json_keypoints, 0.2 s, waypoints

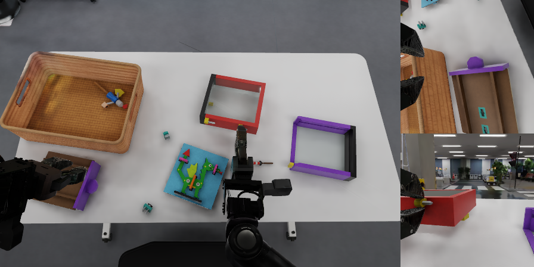R 499 -135 68, 97 -4 -25, -25 -2 -97, 14. L 347 297 161, 47 -16 -87, 34 94 0, 31. Camera 146 -6 872, 39 -1 -92, 2 -100 2
{"right": {"points": [382.7, -129.9, 98.1, 503.1, -134.1, 84.4, 494.4, -134.9, 51.4]}, "left": {"points": [290.9, 316.9, 265.3, 355.6, 321.4, 161.1, 338.4, 273.1, 161.0]}}

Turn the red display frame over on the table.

{"right": {"points": [384.4, -119.5, 110.6, 502.7, -126.0, 88.9, 497.3, -128.3, 69.8]}, "left": {"points": [290.8, 316.6, 265.2, 355.5, 320.8, 161.1, 338.5, 273.1, 161.0]}}
